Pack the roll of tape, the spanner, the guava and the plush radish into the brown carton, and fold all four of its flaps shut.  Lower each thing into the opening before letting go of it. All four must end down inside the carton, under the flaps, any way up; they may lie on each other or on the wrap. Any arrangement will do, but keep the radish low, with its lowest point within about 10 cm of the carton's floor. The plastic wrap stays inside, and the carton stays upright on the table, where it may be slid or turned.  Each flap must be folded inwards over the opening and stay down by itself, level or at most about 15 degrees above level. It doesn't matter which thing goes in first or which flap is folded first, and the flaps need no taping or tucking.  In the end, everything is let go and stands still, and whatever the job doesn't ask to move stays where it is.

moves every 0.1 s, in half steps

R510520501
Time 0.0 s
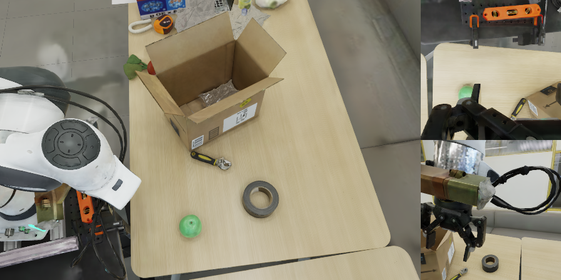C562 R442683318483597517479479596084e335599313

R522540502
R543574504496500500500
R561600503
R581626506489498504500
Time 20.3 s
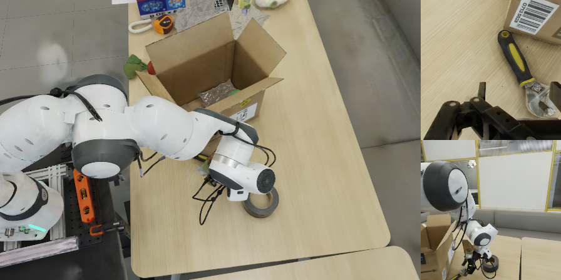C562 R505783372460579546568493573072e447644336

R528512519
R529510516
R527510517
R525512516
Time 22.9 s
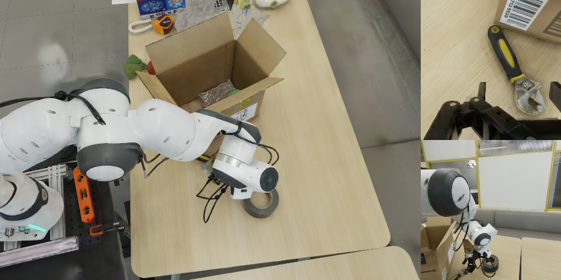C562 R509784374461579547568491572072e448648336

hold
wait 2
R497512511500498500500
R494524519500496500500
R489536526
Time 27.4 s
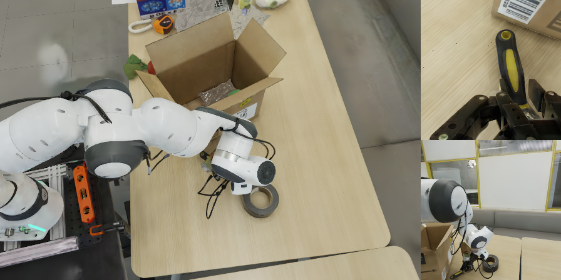C562 R511789378463582543564489576027e449651339

R538298424496474493490
R531290426494474494490
R520290432494472494490
R512292439493470495490
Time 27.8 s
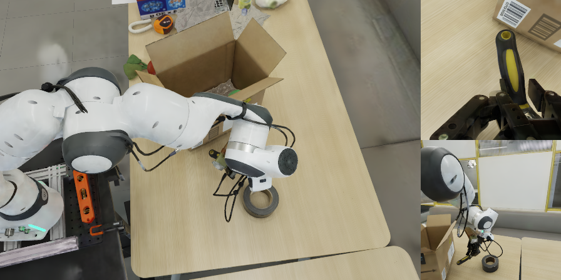C562 R519762370463585538554486583027e444637336

R505294451493468495490
R501296461492466493490
R496296475490464494490
R489296488489462492490
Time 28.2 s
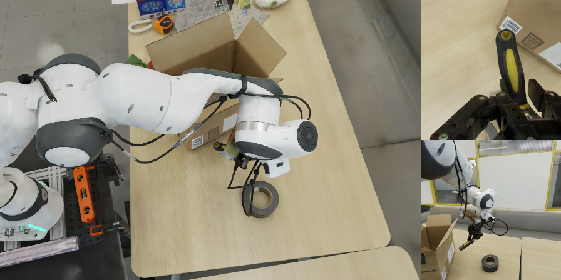C562 R523734367463588531540486590027e438626336

R475304513486456492490
R465310535485452490490
R447334565484448491490
R436354587483446493490
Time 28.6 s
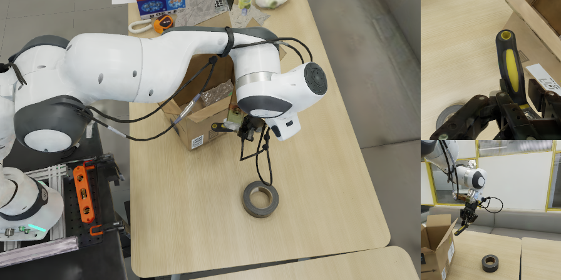C562 R521709376463591518518488598027e432619339

R422390608483444493490
R416420618482444496490
R414458622482444496490
R412486623481446499490
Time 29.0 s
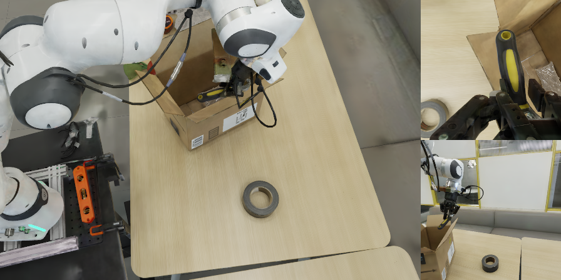C562 R509700399463593503491493599027e426617348

R417516616482448501490
R423538613482450501490
R436566601483452502490
R447586590483454502490
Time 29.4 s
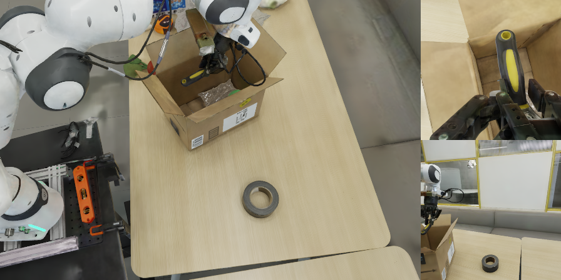C562 R495707420464592489466498594027e425621359

R467594561486460503490
R485592540488466502490
R505570513491478500490
R517548498495488498490
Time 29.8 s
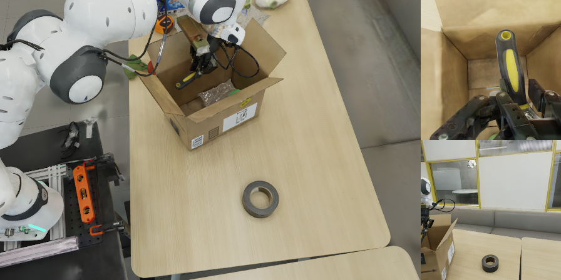C562 R489724429463591479453501588027e426630367

R521516489496494497490
R519492485498496496490
R518478483497496495490
R515474482497496495490
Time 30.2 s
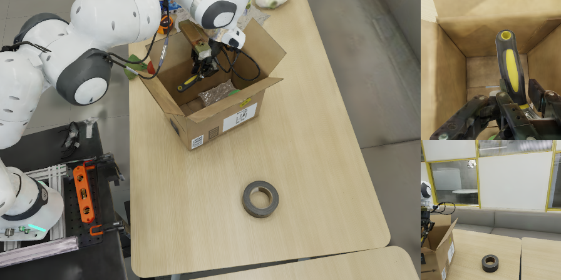C562 R490727430463591479452501588027e428633368

R515476481495496496490
R512478480495496496490
R508480482
R501482486
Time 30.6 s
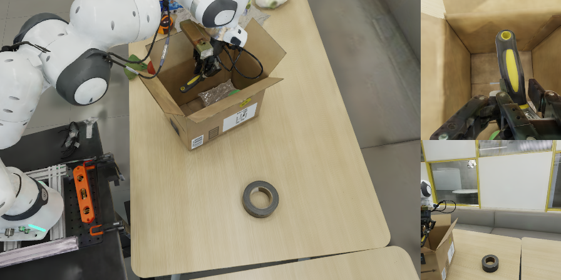C562 R492726429466591477451503587027e428632368

R496486489
R492490493
R491496496
R492500498
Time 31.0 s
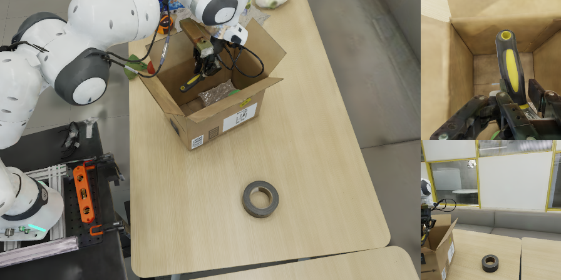C562 R492724428466591477450504587027e427632368

R495504498
R496504497
R498504496
hold
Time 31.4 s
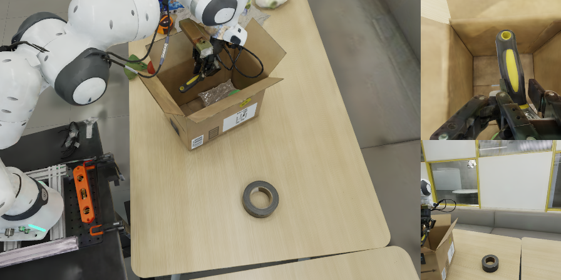C562 R492724427465591476450504587027e427632368

hold
hold
hold
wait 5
R501526502
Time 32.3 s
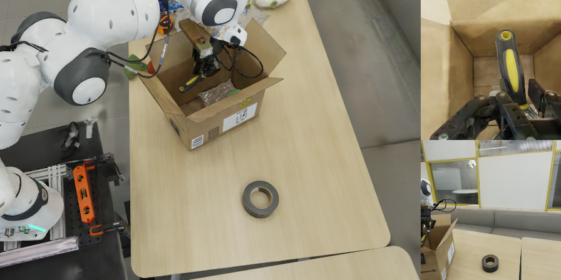C562 R491724427465591476450504587027e427631368

R500552500497500499490
R500596496
R500632496496498500490
R504670498
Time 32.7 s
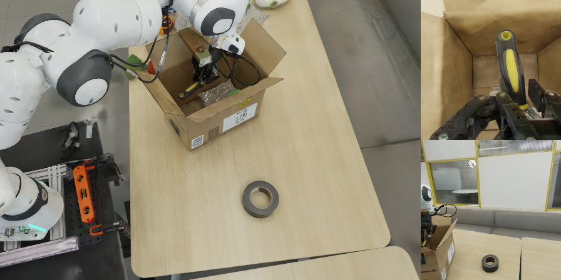C562 R491735426465591475450504586027e428634368

R504694500
R506706503
R509708504
R512692505
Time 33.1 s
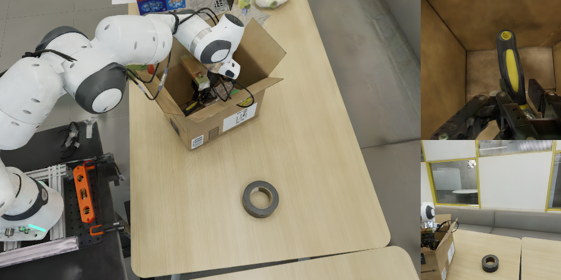C562 R489764425464590475450504586027e432646371

R516674509
R522638511
R523612513
R524582514
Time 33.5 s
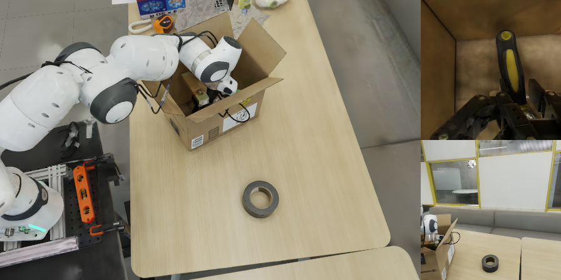C562 R488784425464590475451504587027e435660373

R523566513
R520544512
R519530510497496495490
R516520509497496495517
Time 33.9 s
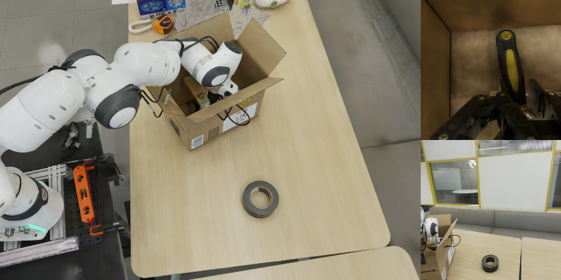C562 R489789426464590476451504587027e435666374

R515514508496496497517
R512514505496498497517
R510516501496498497511
R507516501
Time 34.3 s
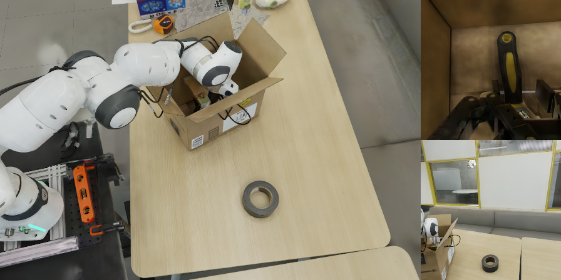C562 R490790426465590475450505587045e435668374

R508510502
R508500507
R508492507
R507488505
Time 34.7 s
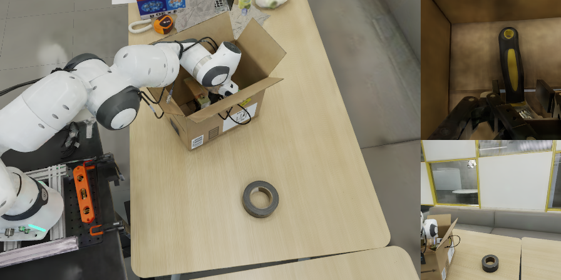C562 R491792426466590473449507586045e435671375

R504490503
R498496501
R495500498
R495500498
R495500498
R495500498
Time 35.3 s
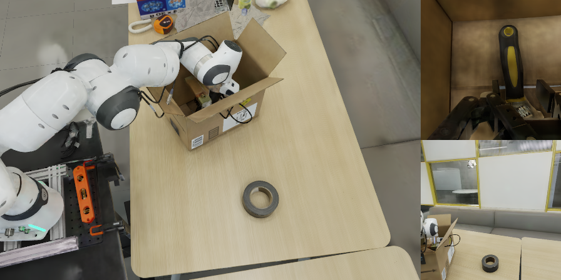C562 R492791427466590474449506586045e435671375

R495500498
R495500498
R496500497
hold
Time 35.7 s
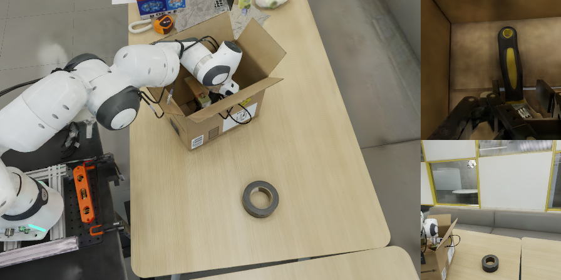C562 R491791426466590474450506586045e435671375

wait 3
R501496502
R499496503
hold
hold
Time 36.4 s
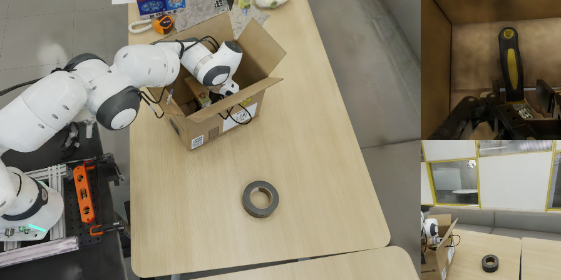C562 R491791426466590474450506586045e435670375

hold
hold
hold
hold
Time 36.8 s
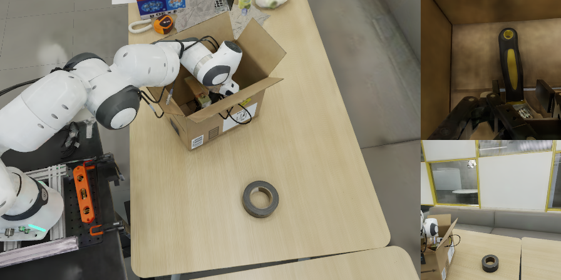C562 R491791426466590474450506586045e435670375

hold
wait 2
R500478500
R502456499
R502416499
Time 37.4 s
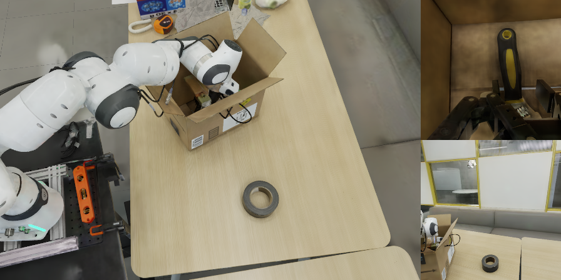C562 R491788427466591474450506586045e434667375

R499386498
R496348493
R490324490
R485312485
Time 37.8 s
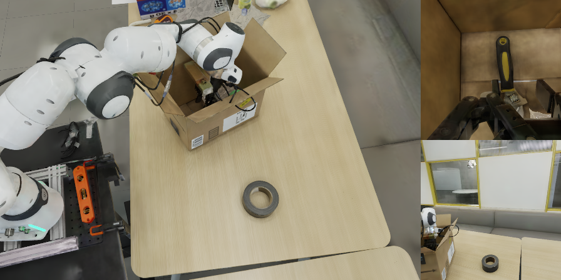C562 R493769428468591475449505586045e433654374

R484310484
R486328478
R491346475498500501500
R506354456502500499533
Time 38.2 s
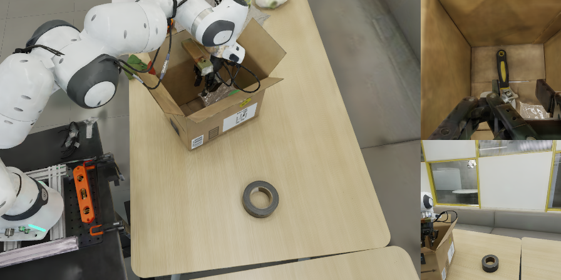C562 R493742428468592475449505586046e429638370

R520352437504500495533
R540354410504500495531
R553354389505500493522
R567374368505500493514
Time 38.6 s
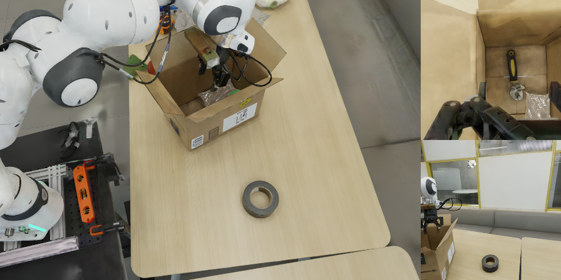C562 R500721417472594480450503586075e426625362

R575392357504500491505
R582424346504498491500
R589450342504498491500
R596484341504498491500
